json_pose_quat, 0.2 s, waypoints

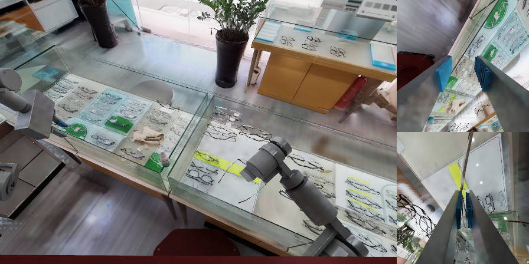R 382 -214 32, 28 -5 -96, -65 73 -23, 6. L 503 532 104, 22 -6 -97, 96 18 20, 35. Base. Head 0 55. Camera 60 0 704, 59 0 -81, 0 -100 1
{"right": {"position": [0.382, -0.214, 0.032], "rotation": [0.121, -0.361, 0.921, -0.075], "gripper": 0.006}, "left": {"position": [0.503, 0.532, 0.104], "rotation": [0.101, 0.640, 0.760, 0.049], "gripper": 0.035}, "base": [0.000, 0.000, 0.000], "head": [0.000, 0.959]}

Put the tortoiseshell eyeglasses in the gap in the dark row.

{"right": {"position": [0.379, -0.216, 0.036], "rotation": [0.121, -0.365, 0.921, -0.070], "gripper": 0.000}, "left": {"position": [0.503, 0.532, 0.103], "rotation": [0.095, 0.637, 0.763, 0.048]}, "head": [0.000, 0.954]}
